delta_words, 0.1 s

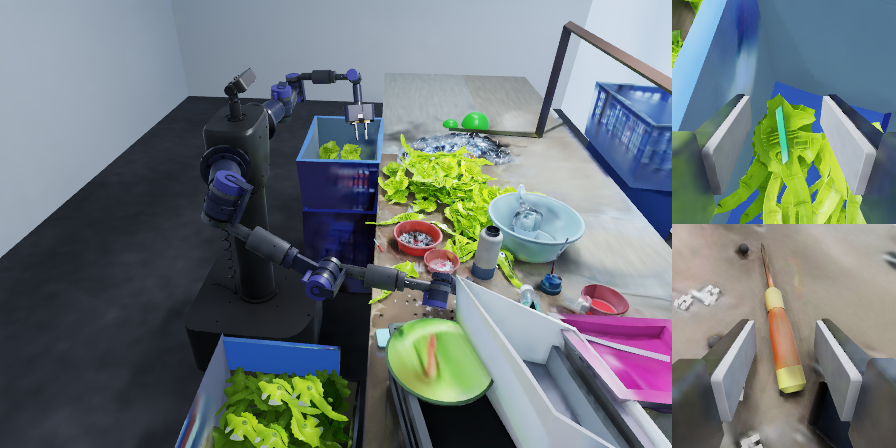R 480 1108 1155, 53 71 46, 72 -9 -68, 34. L 136 951 2207, 10 87 -49, -98 0 -20, 41. Camera 1135, 0 56 83, 100 0 0

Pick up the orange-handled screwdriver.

R down 2 tipaway 0 open 1 L left 1 down 3 away 3 tipaway 1 close 1
